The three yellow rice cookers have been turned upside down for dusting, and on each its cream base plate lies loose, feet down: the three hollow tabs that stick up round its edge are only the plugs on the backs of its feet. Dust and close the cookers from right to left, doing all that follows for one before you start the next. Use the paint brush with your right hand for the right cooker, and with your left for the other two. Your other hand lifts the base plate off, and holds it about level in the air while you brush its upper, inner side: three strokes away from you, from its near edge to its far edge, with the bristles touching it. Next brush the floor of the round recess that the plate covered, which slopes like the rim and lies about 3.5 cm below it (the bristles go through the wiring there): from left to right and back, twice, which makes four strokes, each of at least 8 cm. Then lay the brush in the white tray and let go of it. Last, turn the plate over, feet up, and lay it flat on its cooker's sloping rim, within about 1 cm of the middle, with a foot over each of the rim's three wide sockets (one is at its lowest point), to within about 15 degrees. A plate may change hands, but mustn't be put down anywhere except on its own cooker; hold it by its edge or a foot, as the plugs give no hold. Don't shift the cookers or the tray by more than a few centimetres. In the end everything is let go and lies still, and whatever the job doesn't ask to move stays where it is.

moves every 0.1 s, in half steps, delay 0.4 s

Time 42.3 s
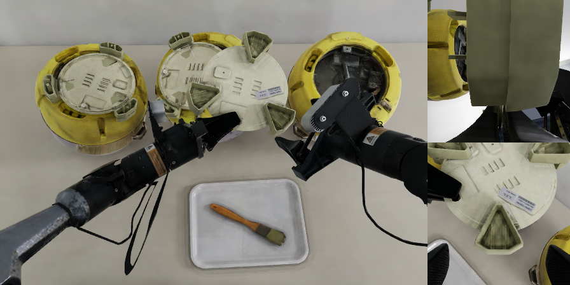C564 R527633326447559561570490571083 L505640332587500550516405472004

R491528506
R496524501
R496522499
R496522499
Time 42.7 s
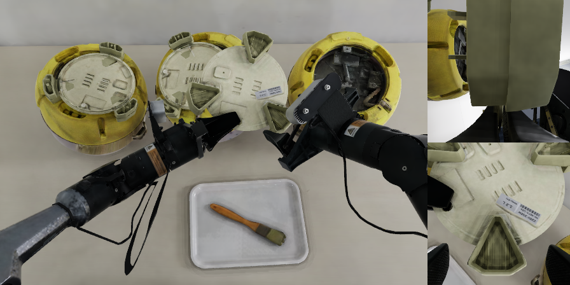C564 R523638332447559560570491571083 L505640332587500550516405472004

R496522499
R497518500
R497512500
R500506500
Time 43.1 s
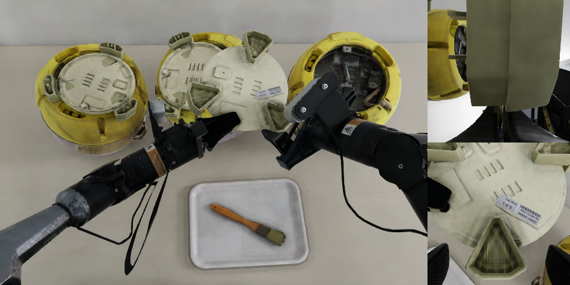C564 R522638332447560560570491571083 L505640332587500550516405472004

hold
hold
hold
hold
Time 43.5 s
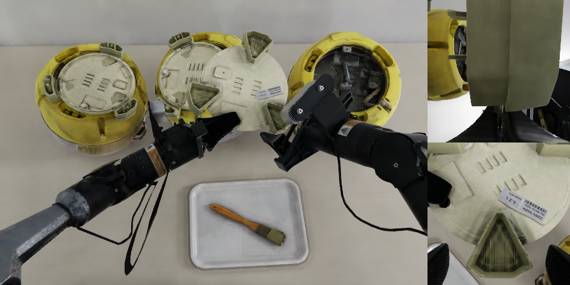C564 R522641332447561559570492571083 L505640332587500550516405472004

R500500500500500500460
R500500500500500500460
R500500500500500500460
R500500500500500500460
R500500500500500500460
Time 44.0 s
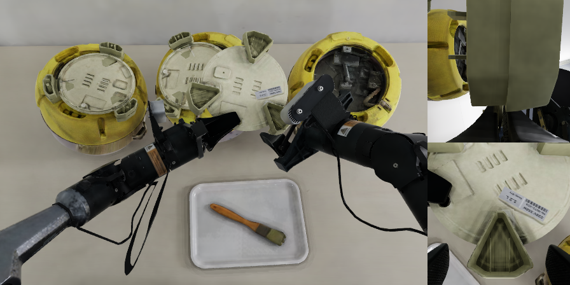C564 R522641332447561559570492571076 L505640332587500550516405472004

R500500500500500500460
hold
hold
hold
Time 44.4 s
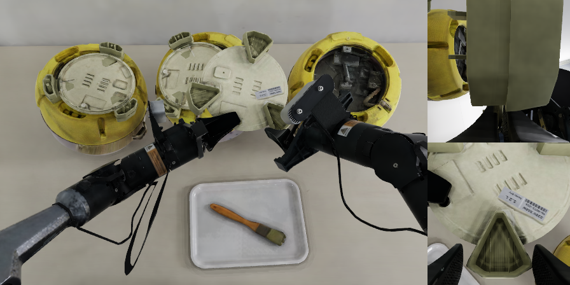C564 R522641332447561559570492571060 L505640332587500550516405472004

hold
L500500500500500500540
L500500500500500500540
L500500500500500500529
R500496500 L499502501499500501509
R500496500
R500496500
R500496500
